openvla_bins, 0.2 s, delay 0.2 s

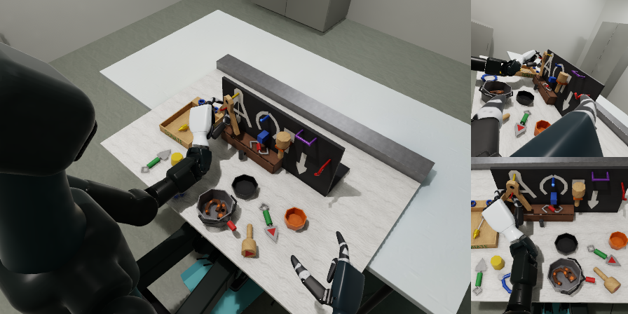R 185 193 726, -33 -69 64, 87 -48 -7, 95, tips -2 28 199, 4 137 199, -12 80 139, -35 88 135, -57 99 133. L -35 -173 1130, 77 -40 50, -40 -91 -11, 15, tips -15 90 186, -7 158 172, 5 111 123, 28 117 119, 51 127 115. Camera 942, 0 -63 -77

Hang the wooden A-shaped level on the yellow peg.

128 128 128 128 128 128 255 128 128 128 128 128 128 128 128 128 128 128 128 128 128 128 131 127 128 128 128 128 0 128 128 128 128 128 128 128 128 128 128 128 128 128 128 128
